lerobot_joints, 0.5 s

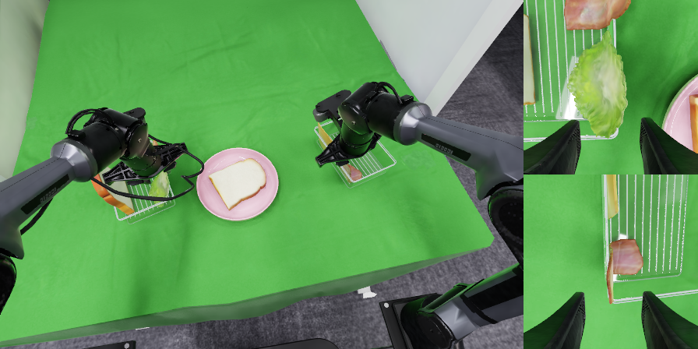R joints 19 98 -65 -20 55 13, 343 -253 133, 21 -19 -96, 25 -94 24, 37. L joints -23 105 -73 11 51 -48, 373 176 126, 26 6 -96, 28 -96 1, 40. Camera 11 1 692, 49 -8 -87, -17 -99 0
{"right_j1.pos": 18.9, "right_j2.pos": 98.1, "right_j3.pos": -65.3, "right_j4.pos": -20.0, "right_j5.pos": 54.7, "right_j6.pos": 12.7, "right_grip.pos": 37, "left_j1.pos": -22.9, "left_j2.pos": 104.6, "left_j3.pos": -73.0, "left_j4.pos": 11.2, "left_j5.pos": 50.7, "left_j6.pos": -48.4, "left_grip.pos": 40}

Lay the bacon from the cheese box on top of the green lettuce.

{"right_j1.pos": 19.0, "right_j2.pos": 97.2, "right_j3.pos": -64.2, "right_j4.pos": -20.4, "right_j5.pos": 54.3, "right_j6.pos": 13.0, "right_grip.pos": 36, "left_j1.pos": -23.4, "left_j2.pos": 104.9, "left_j3.pos": -73.6, "left_j4.pos": 11.5, "left_j5.pos": 50.7, "left_j6.pos": -49.0, "left_grip.pos": 39}
